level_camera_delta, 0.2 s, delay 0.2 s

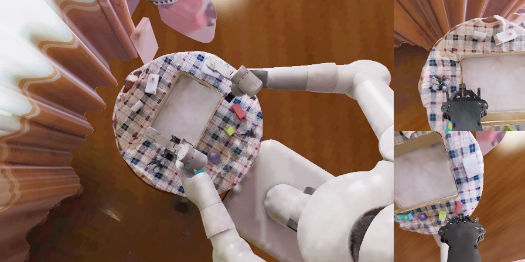R 124 1279 278, -8 99 8, 66 -1 75, 0. L -123 1349 88, -41 88 22, 47 1 88, 3. Camera 1423, -1 99 11, 100 1 0

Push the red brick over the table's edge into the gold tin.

R500500500500500500500 L505471496502500500497
